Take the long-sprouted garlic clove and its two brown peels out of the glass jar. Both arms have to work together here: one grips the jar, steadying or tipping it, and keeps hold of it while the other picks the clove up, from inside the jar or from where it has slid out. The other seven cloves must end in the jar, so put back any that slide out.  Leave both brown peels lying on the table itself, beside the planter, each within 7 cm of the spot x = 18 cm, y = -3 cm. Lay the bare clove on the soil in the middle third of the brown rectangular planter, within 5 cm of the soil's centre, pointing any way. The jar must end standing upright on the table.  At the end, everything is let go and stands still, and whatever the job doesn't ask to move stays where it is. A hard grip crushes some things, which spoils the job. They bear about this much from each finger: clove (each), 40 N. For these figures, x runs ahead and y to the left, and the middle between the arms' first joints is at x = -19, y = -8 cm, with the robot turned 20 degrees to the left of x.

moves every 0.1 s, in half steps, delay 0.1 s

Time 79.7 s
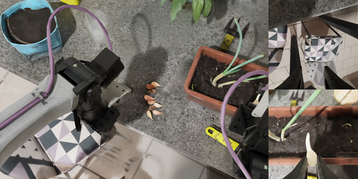C571 R573668298530567568592500460011 L483687289516597483571477433028

L623512570567596473500
L634522582563592475500
L638528592559586477500
L649518601561584473500
L645502600557574471500
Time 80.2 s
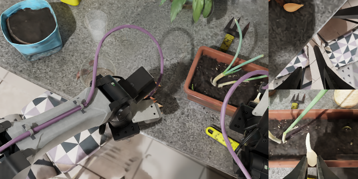C571 R573668299530567568592500460011 L498701293511599496523494403028

L634494592551566470500
L614492577543550472500
L597496568537538472500
L581484556531526473500
L572468551525518473500
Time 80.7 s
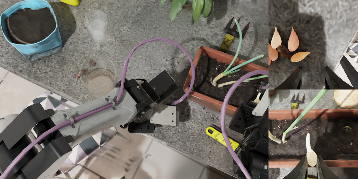C571 R573668299530567568592500460011 L509710299512599505494506400028

L566456547523512471500
L562454543521508473500
L560454541519506473500
L558454541519504473500
L554456538517504475500
